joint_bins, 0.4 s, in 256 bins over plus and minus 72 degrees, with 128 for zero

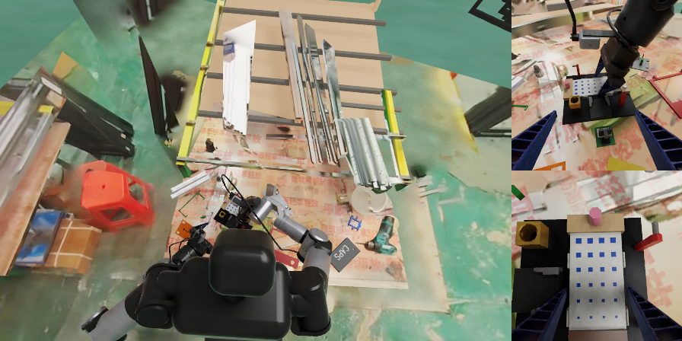R joints -47 -24 55 -80 -45 56 -96, 396 29 30, 24 45 -86, 89 -46 0, 79. L joints 31 50 -27 -131 -24 6 46, 257 134 155, 75 -54 -39, -58 -82 2, 103. Camera 10 -49 1379, 42 1 -91, 5 -100 1

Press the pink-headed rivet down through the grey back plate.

128 116 123 103 125 142 137 194 128 128 128 128 128 128 128 255
